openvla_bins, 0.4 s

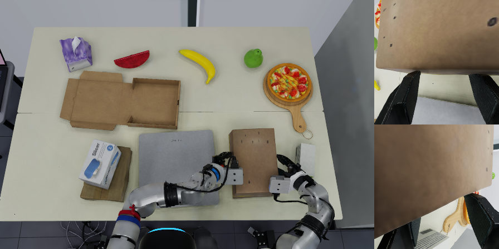R 294 124 1016, -40 -47 79, -2 -86 -52, 45. L 141 123 1023, 60 -26 76, 7 96 27, 55. Camera 1081, 0 -36 -93

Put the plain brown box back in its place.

149 121 114 129 136 144 140 97 124 107 127 134 119 170
